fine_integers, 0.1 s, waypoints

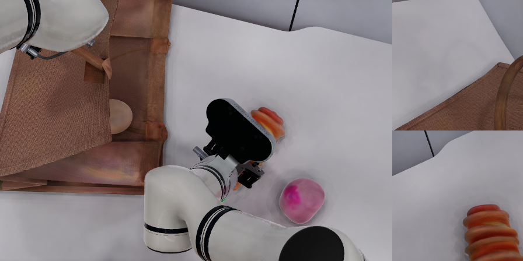R 435 -37 41, 55 -16 -82, -43 -90 -12, 47. L 477 253 223, 30 34 -89, 92 -35 18, 6. Camera 110 -53 989, 34 9 -94, 26 -97 0
43497,-3722,4074,28882,-7134,9384,4655,47746,25329,22278,-24026,-17339,-6948,594

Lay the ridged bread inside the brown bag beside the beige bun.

43786,-3737,4302,28857,-7123,9489,252,47708,25396,22298,-23939,-17208,-7006,0
